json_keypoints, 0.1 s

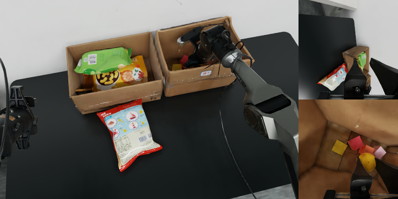R 574 -198 75, 30 -7 -95, 35 -92 18, 38. L 380 328 262, 66 2 -75, 75 -15 65, 40. Camera 90 75 800, 44 -8 -89, -17 -99 0
{"right": {"points": [537.9, -189.8, 189.5, 564.2, -171.8, 70.3, 584.4, -225.0, 80.7]}, "left": {"points": [300.8, 326.0, 352.1, 401.8, 323.5, 280.8, 357.3, 332.2, 242.3]}}

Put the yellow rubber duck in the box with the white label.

{"right": {"points": [539.8, -184.0, 177.9, 561.1, -154.7, 56.1, 592.2, -230.2, 71.8]}, "left": {"points": [300.9, 325.9, 352.1, 402.2, 323.4, 281.1, 356.8, 332.4, 241.9]}}
